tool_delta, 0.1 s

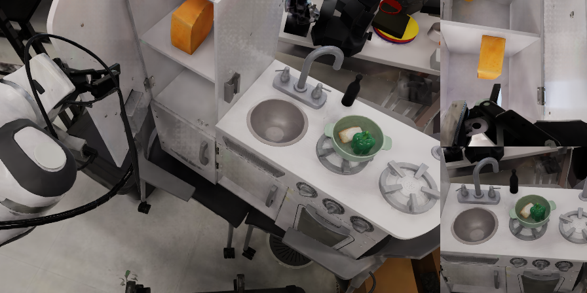R -233 507 486, 28 44 85, -95 3 30, 88. Camera 1064, 0 86 51, 100 0 0

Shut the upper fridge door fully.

R504439502499508502499
